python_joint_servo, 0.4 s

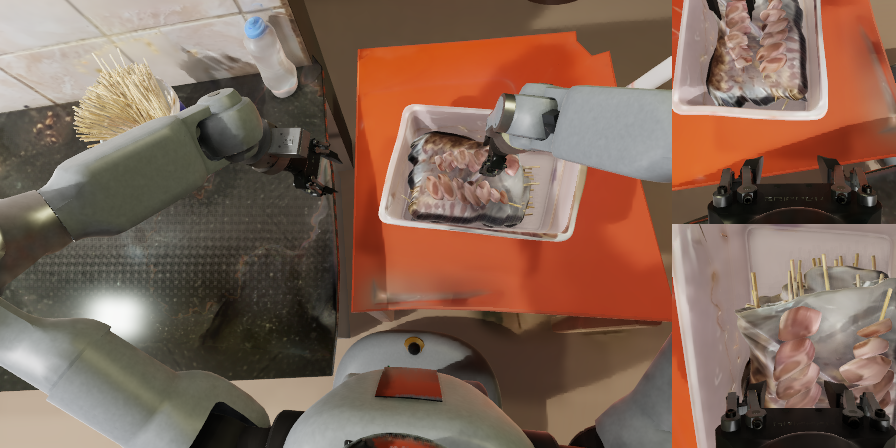R joints 52 70 -121 93 -102 24 21, 532 -150 45, 18 12 -98, -98 15 -16, 58. L joints 113 42 -62 -107 -57 15 44, 447 149 165, 10 -39 -92, -98 13 -16, 57. Camera 137 -8 973, 25 18 -95, 5 -98 -17
right.servo_j([0.901, 1.222, -2.119, 1.626, -1.773, 0.418, 0.367])
right.gripper.move(0.058)
left.servo_j([1.971, 0.735, -1.074, -1.869, -0.989, 0.265, 0.764])
left.gripper.move(0.057)

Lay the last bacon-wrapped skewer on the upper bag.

right.servo_j([1.031, 1.229, -2.081, 1.670, -1.733, 0.483, 0.448])
right.gripper.move(0.059)
